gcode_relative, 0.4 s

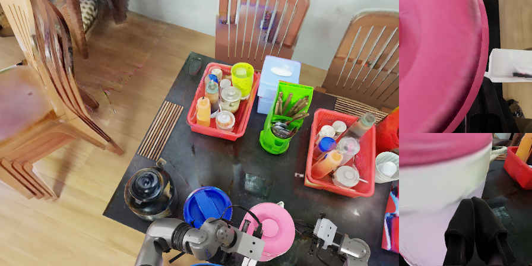R 217 -232 197, 42 88 -23, 91 -42 8, 0. L 143 -112 199, -15 -62 -77, -93 36 -11, 0. Camera 59 16 1079, 44 2 -90, 3 -100 -1

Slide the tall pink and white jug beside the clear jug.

T1 G91 G1 X0.8 Y-25.8 Z3.2 A-2.6 B0.7 C-3.3 S46.5
T2 G91 G1 X-2.3 Y33.6 Z17.3 A-3.4 B-0.2 C-2.9 S22.7
